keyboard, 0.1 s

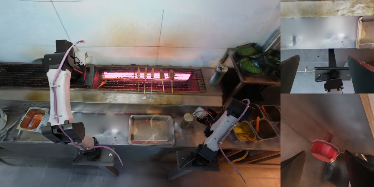R 487 960 473, 4 44 90, 55 -76 35, 69. L -282 600 461, 3 88 47, 100 -1 -5, 87. Camera 1063, 0 83 56, 100 0 0

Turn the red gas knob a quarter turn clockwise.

R> x1
